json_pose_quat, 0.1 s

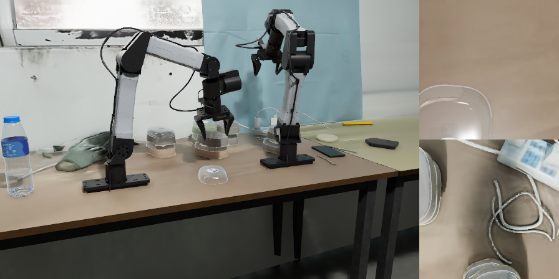R 272 -361 318, 49 -3 -87, -3 -100 2, 98. L 42 -38 128, 17 -15 -97, -12 -98 13, 78. Camera -1132 434 429, 90 -35 -25, -36 -93 0
{"right": {"position": [0.272, -0.361, 0.318], "rotation": [0.012, 0.967, -0.011, 0.255], "gripper": 0.098}, "left": {"position": [0.042, -0.038, 0.128], "rotation": [0.072, 0.992, -0.053, 0.090], "gripper": 0.078}}

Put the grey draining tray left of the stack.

{"left": {"position": [0.066, -0.052, 0.124], "rotation": [0.060, 0.994, -0.026, 0.087], "gripper": 0.070}}
